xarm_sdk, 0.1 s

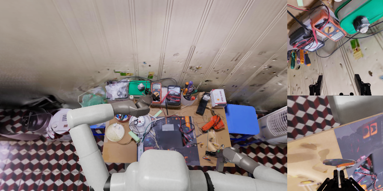R 161 -392 92, 14 20 -97, 30 93 23, 4. L 534 -18 342, 64 -27 -72, 59 77 24, 69. Camera 34 53 1361, 43 -1 -90, -3 -100 -1
right.set_servo_cartesian([160.7, -392.3, 92.4, 166.6, 3.8, 161.3])
right.set_gripper_position(49)
left.set_servo_cartesian([534.5, -17.7, 341.5, 161.5, 41.0, 130.4])
left.set_gripper_position(840)

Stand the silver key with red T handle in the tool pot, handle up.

right.set_servo_cartesian([207.7, -383.6, 142.3, 156.5, -0.4, 148.1])
right.set_gripper_position(0)
left.set_servo_cartesian([534.3, -17.8, 341.4, 161.6, 41.1, 130.4])
left.set_gripper_position(850)
